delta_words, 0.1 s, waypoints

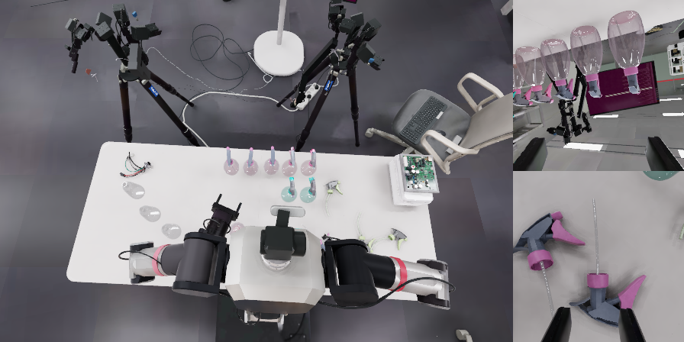R 336 1305 64, -30 86 42, 77 -4 63, 39. L -119 1198 267, 32 29 90, -91 -16 37, 85. Camera 1386, 0 95 32, 100 0 0

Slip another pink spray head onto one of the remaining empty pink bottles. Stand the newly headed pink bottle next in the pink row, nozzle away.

R right 0 tipaway 0 close 1 L right 8 up 48 near 69 tipaway 1 cw 5 tipright 4 open 1
